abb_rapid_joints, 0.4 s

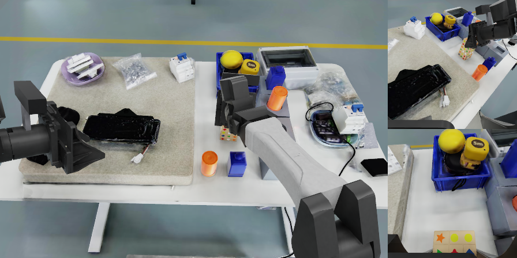R joints 20 123 102 -22 18 16, 540 -98 86, 76 -5 -65, -7 -100 0, 51. L joints 18 87 83 -53 55 36, 350 234 218, 56 -68 -48, -66 -71 24, 74. Camera 89 -2 687, 57 2 -82, 5 -100 0
T_ROB_R: MoveAbsJ [19.8,122.7,102.0,-22.1,17.8,15.8], vmax, fine, tool0;
T_ROB_R: g_MoveTo 51.2;
T_ROB_L: MoveAbsJ [18.4,86.5,82.7,-53.1,55.5,35.5], vmax, fine, tool0;
T_ROB_L: g_MoveTo 73.7;

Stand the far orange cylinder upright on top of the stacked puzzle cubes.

T_ROB_R: MoveAbsJ [20.6,118.9,103.7,-31.0,18.4,16.5], vmax, fine, tool0;
T_ROB_R: g_MoveTo 73.6;
T_ROB_L: g_MoveTo 74.0;
